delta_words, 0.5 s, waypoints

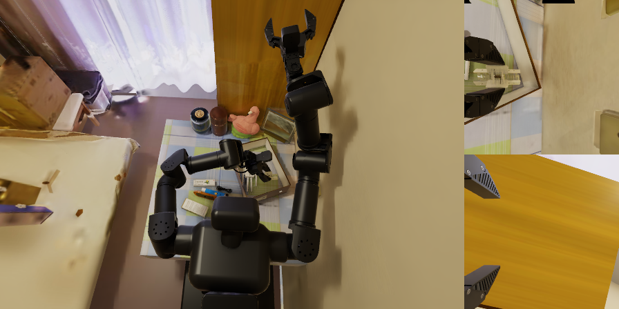R 200 536 819, -5 -13 99, 96 -27 2, 108. L 220 1247 515, 57 82 1, 1 1 -100, 41. Camera 1429, 2 89 45, 100 -2 0

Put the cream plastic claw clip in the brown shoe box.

R right 0 tipaway 0 L right 29 down 101 away 7 tipnear 1 close 41
